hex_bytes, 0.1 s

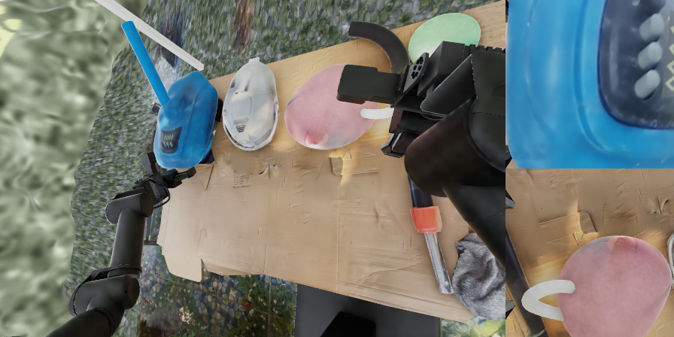R -14 521 167, -37 92 11, 31 1 95, 85. L -763 680 185, 4 84 55, 100 -1 -6, 106. Camera 708, -54 82 19, 84 54 0

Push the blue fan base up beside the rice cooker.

80080080080080080032D8127F980A8127F57FE013
